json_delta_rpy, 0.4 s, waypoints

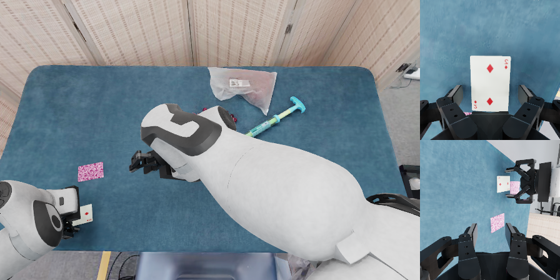R 424 185 141, -17 74 -65, -12 64 76, 41. L 300 416 15, 0 0 -100, -96 -28 0, 79. Camera 207 -26 864, 39 1 -92, 2 -100 -1

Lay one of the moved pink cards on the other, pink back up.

{"right": {"position": {"x": 8.5, "y": 6.3, "z": -3.6}, "rotation": {"roll": 0.8, "pitch": -0.9, "yaw": -1.2}}, "left": {"position": {"x": -0.8, "y": -0.9, "z": 1.6}, "rotation": {"roll": -0.1, "pitch": 0.0, "yaw": 0.1}}}
